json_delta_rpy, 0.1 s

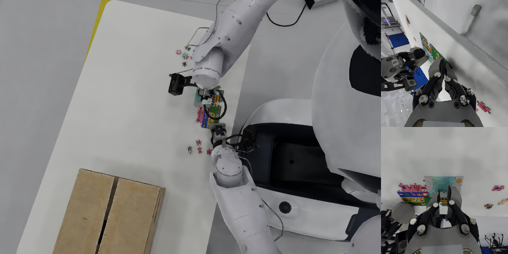R 314 -145 15, -1 2 -100, -3 -100 -2, 16. L 260 -44 11, 19 -74 -64, -15 62 -77, 0. Camera 310 204 968, 4 -23 -97, -99 -16 0

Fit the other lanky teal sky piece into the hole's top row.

{"right": {"position": {"x": -0.1, "y": 0.9, "z": 1.8}, "grip": 0.12}}
